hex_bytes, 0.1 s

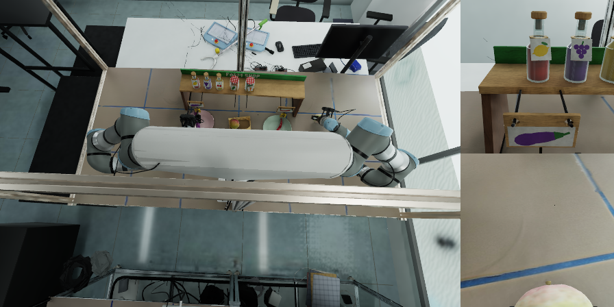R 689 1483 739, 13 81 57, 97 1 -24, 74. L -273 1293 690, 6 39 92, 100 -1 -6, 62. Camera 1540, -1 96 29, 100 1 0

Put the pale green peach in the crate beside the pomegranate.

80080080080080080063A8008008008008008004B4
